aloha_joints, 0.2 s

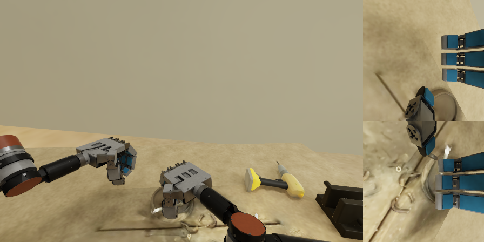R joints 159 -107 7 70 -10 -53 -109, 549 27 76, -1 -5 -100, -100 0 1, 11, tips -98 -68 134, -90 -98 127, -58 -102 112, -33 -117 107. L joints -159 -58 -35 96 -29 -39 143, 636 214 129, 0 1 -100, 100 4 0, 30, tips -101 67 135, -96 110 132, -68 123 129, -39 134 121. Torso joints 513. Base. Camera 113 0 545, 94 0 -35, 0 -100 0
[-2.774, -1.011, -0.608, 1.671, -0.512, -0.687, 2.494, 0.20, -0.101, 0.067, 0.135, -0.096, 0.110, 0.132, -0.068, 0.123, 0.129, -0.039, 0.134, 0.121, 2.774, -1.872, 0.130, 1.219, -0.170, -0.932, -1.900, 0.08, -0.098, -0.068, 0.134, -0.090, -0.098, 0.127, -0.058, -0.102, 0.112, -0.033, -0.117, 0.107, 0.513, 0.000, 0.000, 0.000]

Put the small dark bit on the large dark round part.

[-2.774, -1.011, -0.608, 1.671, -0.512, -0.687, 2.494, 0.22, -0.100, 0.067, 0.134, -0.095, 0.109, 0.132, -0.068, 0.123, 0.129, -0.039, 0.134, 0.121, 2.790, -1.877, 0.136, 1.186, -0.170, -0.923, -1.892, 0.07, -0.098, -0.068, 0.134, -0.090, -0.098, 0.127, -0.058, -0.102, 0.112, -0.033, -0.117, 0.107, 0.513, 0.000, 0.000, 0.000]
